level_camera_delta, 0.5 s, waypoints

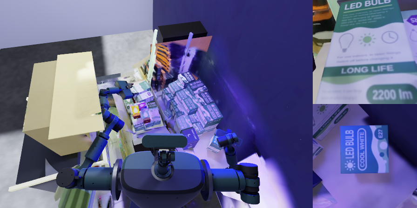R 496 1103 443, 20 90 38, 88 0 -48, 86. L -148 1079 835, 68 54 50, 50 16 -85, 86. Camera 1369, 2 84 54, 100 -2 0

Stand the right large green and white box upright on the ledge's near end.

R500500500500500500500 L498512501500500500500
